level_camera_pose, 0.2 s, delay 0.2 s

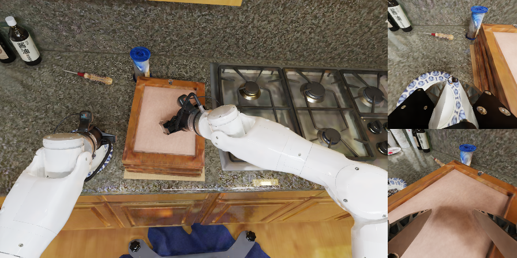R 8 751 493, -46 70 55, 77 0 64, 85. L -231 771 428, -3 75 66, 100 1 4, 23. Camera 878, 9 86 51, 99 -11 0
R502688373454570555577500564085 L442693357497575566600501504023

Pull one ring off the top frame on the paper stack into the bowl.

R502687374454570555577500564085 L430711348495575566600500508000
